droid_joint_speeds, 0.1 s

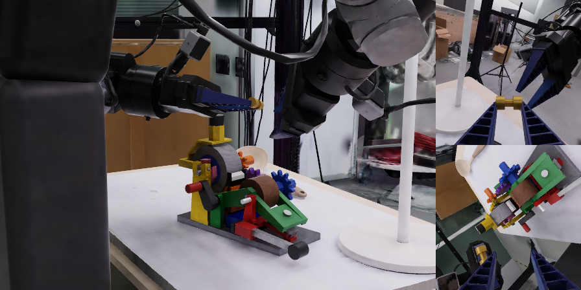R joints -9 -70 30 -110 -118 47 -61, 260 -134 223, 14 80 -59, -46 -48 -75, 43. L joints 8 31 -46 -108 -18 -16 48, 254 -63 243, 56 -83 0, -79 -53 30, 30. Camera -261 -909 385, 47 86 -21, 88 -48 0

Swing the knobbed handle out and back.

[-0.32, -0.02, 0.27, 0.11, 0.24, 0.00, 0.58, 0.58, -0.14, 0.35, -0.13, -0.51, -0.03, 0.72, -0.10, 1.00]
